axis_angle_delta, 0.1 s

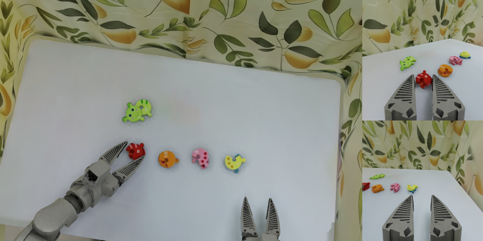R 337 -265 82, 87 4 -49, 5 -100 0, 60. L 452 109 34, 71 -46 -54, -55 -84 0, 59. Camera 227 -64 1247, 27 3 -96, 11 -99 0

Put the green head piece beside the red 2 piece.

right position: 0.0 0.0 0.0; rotation: 0.96 0.15 -0.25 0.1; gripper: 6.1
left position: -0.1 0.0 -0.1; gripper: 6.1
